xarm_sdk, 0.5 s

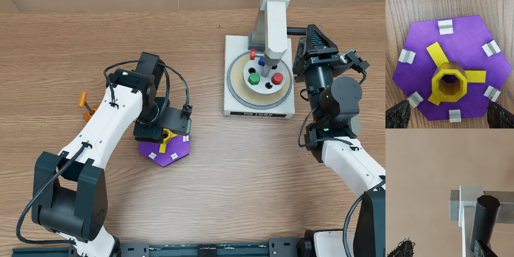R 457 -227 278, 99 10 9, 9 0 -100, 46. L 312 119 94, -2 -17 -98, -99 17 -1, 61. Camera 26 45 903, 33 -1 -94, -3 -100 1
right.set_servo_cartesian([457.3, -227.0, 278.5, -85.1, -0.3, -84.1])
right.set_gripper_position(435)
left.set_servo_cartesian([312.0, 118.7, 94.0, -179.5, -10.1, -99.7])
left.set_gripper_position(580)

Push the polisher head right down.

right.set_servo_cartesian([460.4, -229.0, 233.8, -91.6, -0.1, -84.5])
right.set_gripper_position(436)
left.set_servo_cartesian([312.2, 118.6, 90.1, -180.2, -10.0, -99.5])
left.set_gripper_position(588)
